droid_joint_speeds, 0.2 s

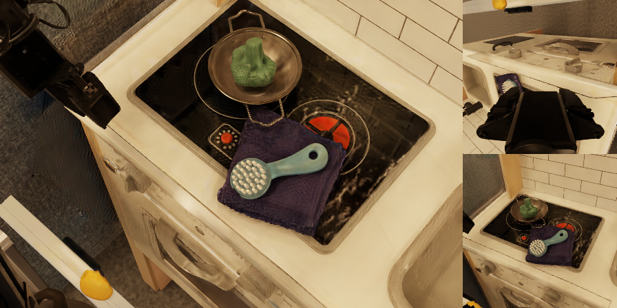R joints 57 15 25 -24 79 -111, 180 154 83, 11 -61 -79, 6 79 -61, 51. Camera 16 -158 612, 35 30 -89, 65 -76 0

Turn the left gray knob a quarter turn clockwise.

[0.48, 0.54, -0.09, -0.12, 0.33, 0.35, 0.08]
